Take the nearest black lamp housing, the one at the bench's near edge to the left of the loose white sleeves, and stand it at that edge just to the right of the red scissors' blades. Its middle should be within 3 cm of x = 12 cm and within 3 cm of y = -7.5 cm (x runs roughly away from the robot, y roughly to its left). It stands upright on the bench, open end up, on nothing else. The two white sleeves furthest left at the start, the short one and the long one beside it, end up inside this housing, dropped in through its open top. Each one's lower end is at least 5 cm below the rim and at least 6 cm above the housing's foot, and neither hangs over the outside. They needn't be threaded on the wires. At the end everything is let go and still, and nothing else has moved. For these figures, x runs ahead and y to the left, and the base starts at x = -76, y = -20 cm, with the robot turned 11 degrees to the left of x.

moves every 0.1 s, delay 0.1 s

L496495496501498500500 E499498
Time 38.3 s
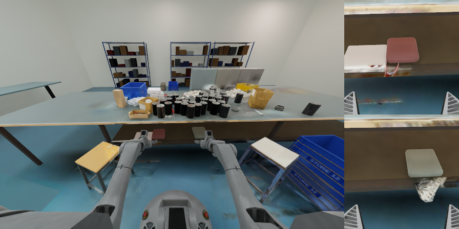C531 R567664411503564577600498497118e552606264 L448665410500565576600501499119e438606264 E500530

L492491493501497500500
L483483482502493501500
L475475474503489501500
L471471468504487501500
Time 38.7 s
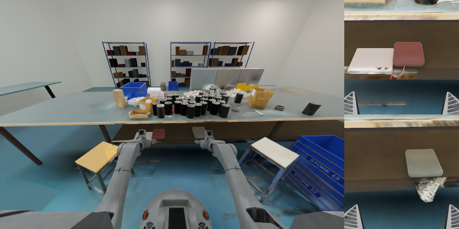C531 R567664411503564577600498497118e552606264 L440655404490561579599502511119e442607256 E500530

L468469465505487501500
L467468464505486501500
L466468463504486501500
L468468465504486500500
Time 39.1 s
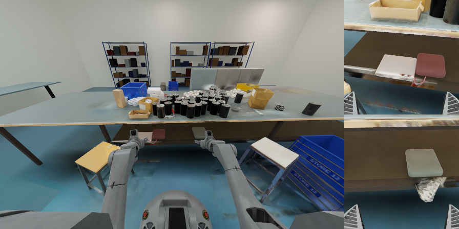C531 R567664411503564577600498497118e552606264 L428642392476555580596501528119e448609245 E500530

L467469466504486500500
L473474471503489500500e504498480
L477479475503491501500e498499484
L485487484502494501500
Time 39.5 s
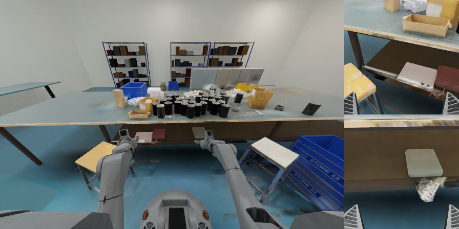C531 R567664411503564577600498497118e552606264 L416630380461550577590501544119e453608238 E500530

L493491491501496500500
L498495496
L499499498e494500498
Le493500498
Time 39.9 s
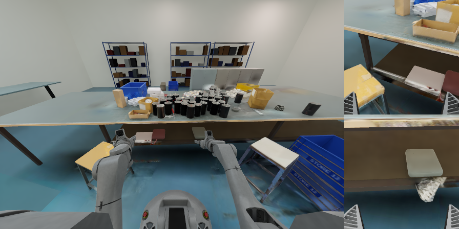C531 R567664411503564577600498497118e552606264 L415629378460550577588500547119e453608236 E500530

hold
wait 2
B505501497
B510502493
B514503490
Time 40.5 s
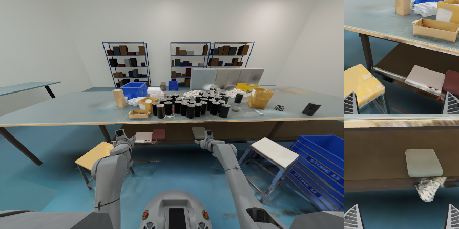C531 R567664411503564577600498497118e552606264 L415629379460550577588500547119e451608237 E500530

B518504488
B520504487
B520504487
B521504487
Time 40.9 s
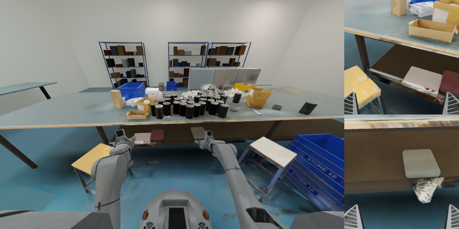C531 R570661408504564577600498496118e553602261 L417625377460550577589500546119e453604234 E500530

B521504487
B521505486
B521505486
B521505486
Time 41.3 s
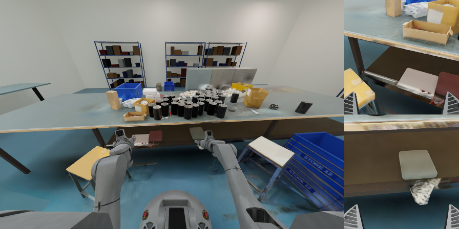C530 R569663408505564576600498495118e551604261 L417627379461550578590500544119e450607236 E500530

B521505487
B520505487
B520505487
B520505487
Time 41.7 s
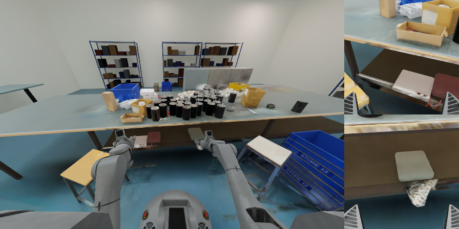C531 R570660407504564577600498497118e554602259 L418624375460550577589500546119e454604232 E500530

B521505486
B521504486
B521504486
B521504486
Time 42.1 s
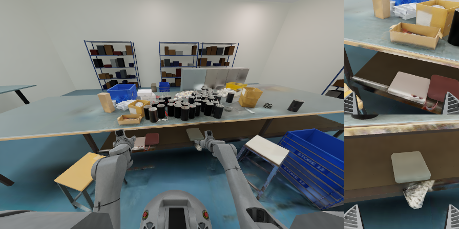C530 R567660410504564577600498497118e552602262 L415624378460550577589500546119e451604235 E500530

B521505487
B520505487
B520505487
B520505487
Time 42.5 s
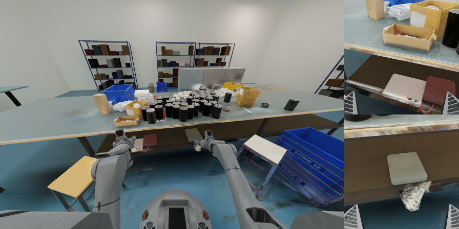C530 R566658413504564577600498497118e551600265 L414622381460550577589500546119e450602238 E500530

B520505486
B521505486
B521505486
B521505487
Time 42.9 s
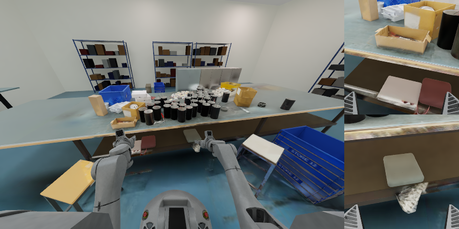C530 R569663414505564577600498496118e552605266 L417627383461550577589500545119e452607240 E500530

B521505487
B520504487
B520504486
B520504486
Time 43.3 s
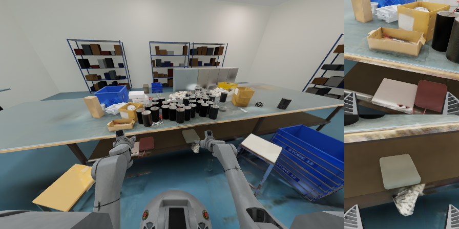C530 R568662411504564577600498496118e552604263 L416626379460550577589500546119e452606237 E500530

B521504486
B521504487
B521504487
B521504487
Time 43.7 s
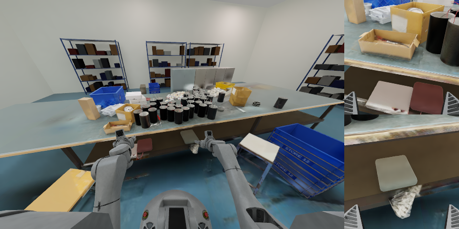C530 R568661407504564577600498496118e552602260 L416625376460550577589500546119e452605233 E500530

B521504486
B521504486
B521504486
B521503487
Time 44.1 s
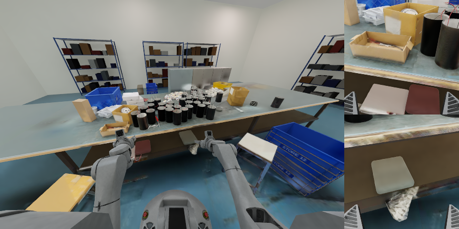C530 R569662410503564577600498498118e556604262 L418626376459550576588500547119e455606233 E500530

B521503487
B521503487
B521503486
B521503486
